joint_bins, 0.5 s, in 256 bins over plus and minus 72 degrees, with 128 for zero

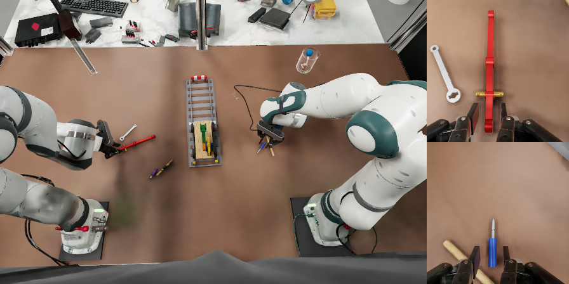R joints 48 13 -18 -146 40 143 -150, 321 -290 32, -28 22 -94, 60 80 1, 34. L joints -15 0 -3 -166 -100 161 147, 309 423 32, 17 -40 -90, -92 -39 0, 32. Camera -154 -9 1117, 41 -2 -91, -3 -100 2

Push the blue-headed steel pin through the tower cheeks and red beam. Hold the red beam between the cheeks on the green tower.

127 132 130 129 132 130 125 97 128 134 128 131 121 128 136 93
